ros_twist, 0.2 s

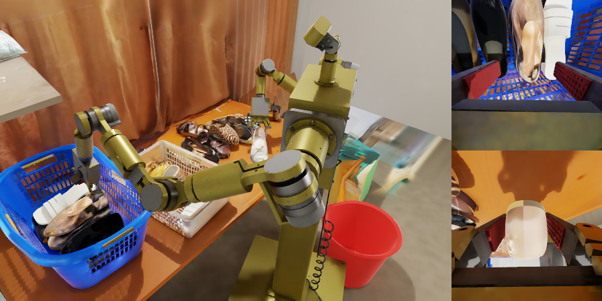R 301 -363 90, -19 61 -77, -94 -33 -2, 55. L 706 371 194, 33 -12 -94, 87 -34 35, 83. Camera -71 994 966, 31 -76 -56, -93 -38 0

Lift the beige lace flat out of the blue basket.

right_twist: {linear: {x: -0.063, y: -0.066, z: -0.055}, angular: {x: -0.03, y: 0.05, z: 0.13}}
right_gripper: {position: 0.014}
left_twist: {linear: {x: 0.024, y: 0.003, z: -0.064}, angular: {x: 0.00, y: 0.00, z: 0.00}}
left_gripper: {position: 0.083}
